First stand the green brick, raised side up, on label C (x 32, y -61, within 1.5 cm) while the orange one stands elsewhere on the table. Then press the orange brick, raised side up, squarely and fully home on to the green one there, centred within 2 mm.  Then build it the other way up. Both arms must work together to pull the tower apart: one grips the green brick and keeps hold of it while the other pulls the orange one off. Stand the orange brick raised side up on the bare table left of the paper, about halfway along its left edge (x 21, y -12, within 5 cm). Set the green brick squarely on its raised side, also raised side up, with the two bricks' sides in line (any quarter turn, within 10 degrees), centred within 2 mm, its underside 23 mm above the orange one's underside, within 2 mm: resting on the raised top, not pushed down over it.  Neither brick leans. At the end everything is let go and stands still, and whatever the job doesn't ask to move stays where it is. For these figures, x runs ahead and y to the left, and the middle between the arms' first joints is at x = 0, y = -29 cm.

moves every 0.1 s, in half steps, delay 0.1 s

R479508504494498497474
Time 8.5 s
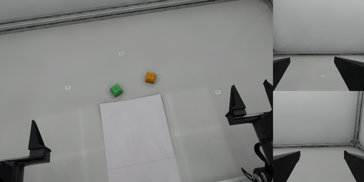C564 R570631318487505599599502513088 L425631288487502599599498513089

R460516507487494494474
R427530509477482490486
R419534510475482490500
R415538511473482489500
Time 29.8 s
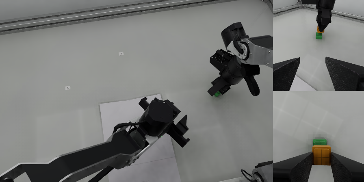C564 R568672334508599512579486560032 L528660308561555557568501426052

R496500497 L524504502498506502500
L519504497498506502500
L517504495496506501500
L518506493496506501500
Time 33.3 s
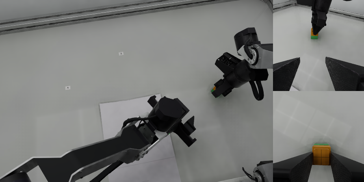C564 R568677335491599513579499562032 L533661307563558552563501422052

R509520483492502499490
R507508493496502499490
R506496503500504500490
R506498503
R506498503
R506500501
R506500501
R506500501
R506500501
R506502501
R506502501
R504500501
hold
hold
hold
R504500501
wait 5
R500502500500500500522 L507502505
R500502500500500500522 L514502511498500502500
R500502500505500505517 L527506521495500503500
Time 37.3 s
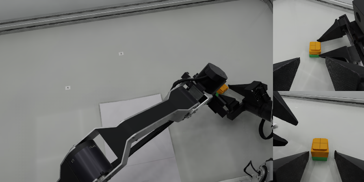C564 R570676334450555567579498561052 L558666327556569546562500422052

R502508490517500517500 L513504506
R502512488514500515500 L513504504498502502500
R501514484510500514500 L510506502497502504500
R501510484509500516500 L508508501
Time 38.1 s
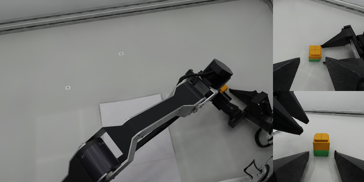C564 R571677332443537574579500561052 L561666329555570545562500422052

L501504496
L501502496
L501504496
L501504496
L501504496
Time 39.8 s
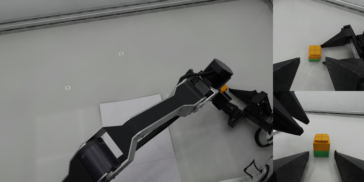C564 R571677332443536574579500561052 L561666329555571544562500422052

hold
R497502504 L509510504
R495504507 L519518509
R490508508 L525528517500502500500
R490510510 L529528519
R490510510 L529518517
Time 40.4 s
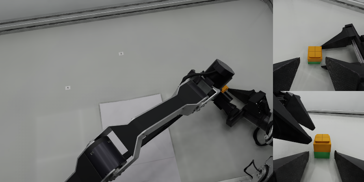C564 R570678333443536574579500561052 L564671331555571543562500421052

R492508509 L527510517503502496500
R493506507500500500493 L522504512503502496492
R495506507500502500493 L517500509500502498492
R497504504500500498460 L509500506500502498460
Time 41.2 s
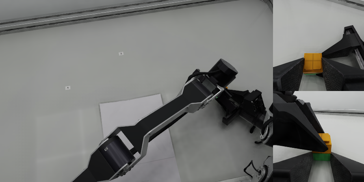C564 R568679334443536574579500561032 L569675334556571542560500420031

L502496502502498498470
L500494500
L500490502
L502480500
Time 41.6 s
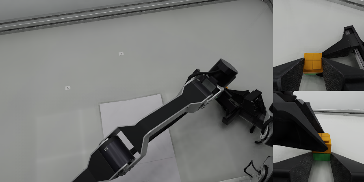C564 R568679334443536574579501561032 L569675334556571542560500420031

L502474500
L488458490
L473444481
L452454475500496498490
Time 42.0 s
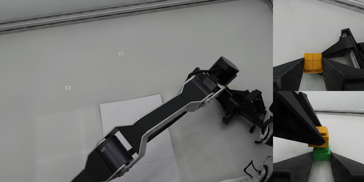C564 R568679335443537574579500561032 L567667332557570543560500420031

L436480472500492500490
L425506466497490506490
R498486502 L419522467495490507490
R493472503500498500490 L417518473497488504490
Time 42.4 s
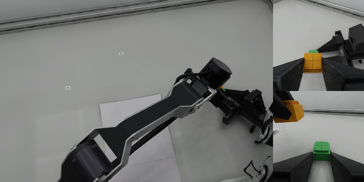C564 R568679335443537574579500561032 L558662326556569545562500422031

R491460506 L417512477498486502490
R471448505504492501490 L419510473498488502490
R453442500504488501490 L420512471500488502490
R444438496506484499490 L421510474500486502490
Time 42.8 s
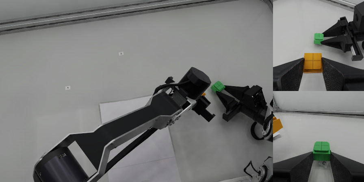C564 R565673335442538572578501563032 L543663321553570548568499426031

R433456490506482501490 L421510474500488502490
R424474482506482501490 L421508476500488502490
R417490475502480500490 L419508475500486502490
R443496480500484502490 L448508485500490502490
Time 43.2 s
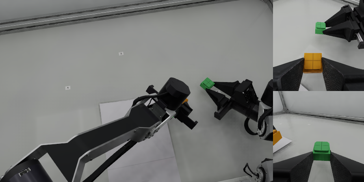C564 R553667334436537567572500570032 L529663316549570552573500432031

R444492482502484502490 L450506483500492502490
R435494478502484502490 L438502481500490500490
R420494471500480502490 L423500476500488500490
R445498478500486502490 L448504485500490500490
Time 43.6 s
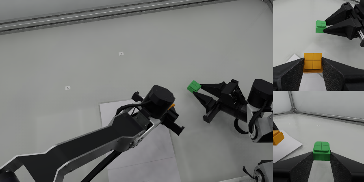C564 R541667331430537561565499576032 L519663312546571554576500435031

R445496476500486502490 L448508483500492502490
R438498473500486502490 L438504481500490500490
R423498464500482502490 L423500478500486500490
R448498472500486502490 L450502485500490500490
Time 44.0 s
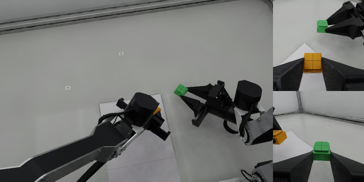C564 R530666327425537555559499581032 L508664309543571556580500440031

R447500468500486502490 L450506483500492500490
R439498467500488502490 L439504479502490500490
R426500458500484502490 L423502476502488500490
R449500468500486502490 L450504483500492500490
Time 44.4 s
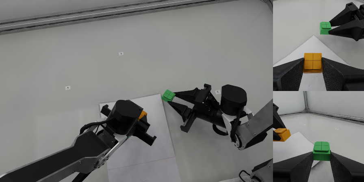C564 R520666322422537550553499585032 L498664305540570559583500444031

R451500467500488502490 L450504483500492500490
R444498463500490502490 L441502479500490500490
R430498451500486502490 L425500476500488500490
R451498465500488502490 L450504483500492502490
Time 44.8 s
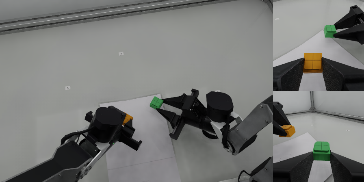C564 R510667316419538545549499587032 L487663302536570561586500449031

R452498461500488502490 L451508479500492502490
R445498458500492502490 L439510477500490502490
R433498445499488504490 L426508472500488500490
R454498461499490504490 L453510479498494500490
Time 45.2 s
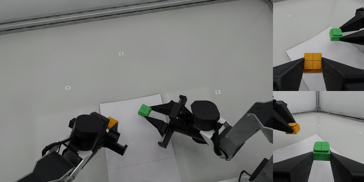C564 R501667309417538542545499590032 L476664298532570564589500455031

R454500461498490502490 L455516480498494502490
R447500456498492502490 L443522480498490502490
R435498444500488502490 L429526475500488500490
R457502458500490502490 L455520482500492500490
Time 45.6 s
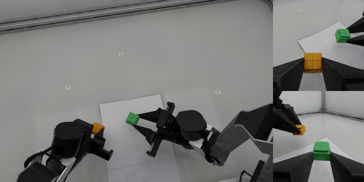C564 R490667301415537538540499592032 L464667294528570565592500460031

R462502463498492502490 L464524485500494500490
R461502467498494502490 L465526490500494500490
R458498464498492502490 L462532487498492500490
R465500467498494502490 L472528489500494500490
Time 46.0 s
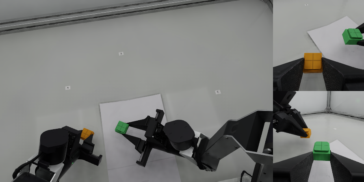C564 R484667296414537535537499593032 L458671292526571566593500463031

R477500480 L481518493
R483502483 L485516493500496500490
R484504485 L487514496
R483502483498496500490 L487514494
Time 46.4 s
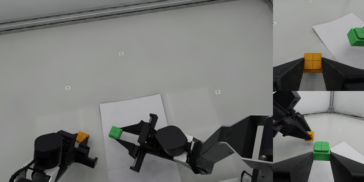C564 R480668292414537534536499593032 L455674291524570567594500466031

R484502485 L487512494498498500490
R486500487 L487512494
R486500487 L489512496500496500490
R492498490 L494506499
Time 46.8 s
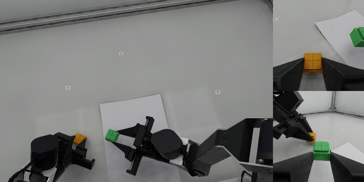C564 R478668291413538533535498594032 L453676290524571567594500467031

R497494495497498504490 L498500502
R500494500 L500496502
R500496500
hold
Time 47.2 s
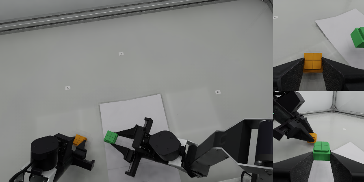C564 R477668290413538532534499594032 L453677289524571566594499467031

hold
hold
hold
hold
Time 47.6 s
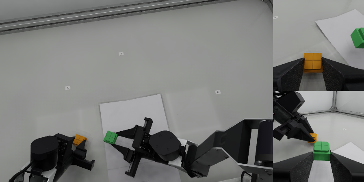C564 R477668290413538532534499594032 L453677289524571566594499467031

hold
hold
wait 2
L498510502
L498522502502502502490
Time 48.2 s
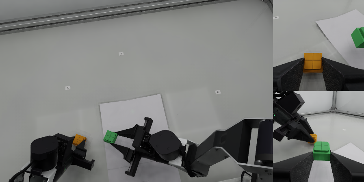C564 R477668290413537532534500594032 L452677290523571567595499468031

L500524500
L499522496
L498510498500500500522
L498504498500500500522
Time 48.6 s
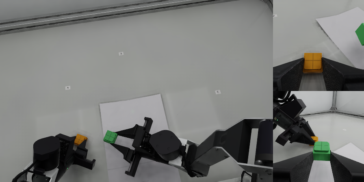C564 R477668290413537532534500594032 L452680290523570567594500467033

L500502498500500500518
hold
hold
hold
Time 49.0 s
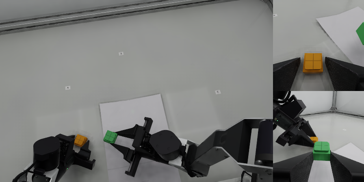C564 R477668290413537532534500594032 L452680290523570567594500467051

hold
R486502500 L498482498
R471504501 L498464498
R455506500 L497440491506500499500
R446510496 L495428483509502497500
